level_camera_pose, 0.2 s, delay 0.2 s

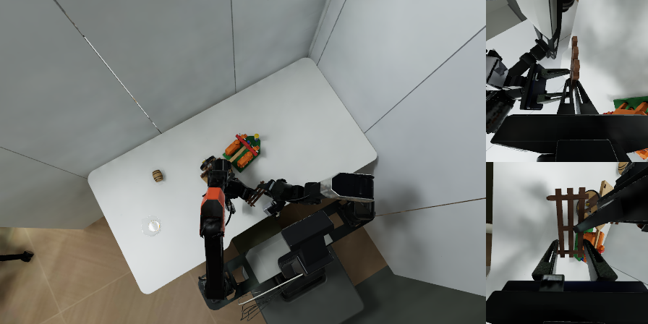R 80 1352 190, -65 73 20, -59 -65 47, 41. L 47 1353 183, 83 55 -11, -44 76 48, 5. Camera 1462, 0 98 22, 100 0 0
R520838297435573520441435547041 L512838296583555489456576548005

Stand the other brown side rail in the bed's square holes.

R520838297435573520440435547055 L512838296583555489456576548000
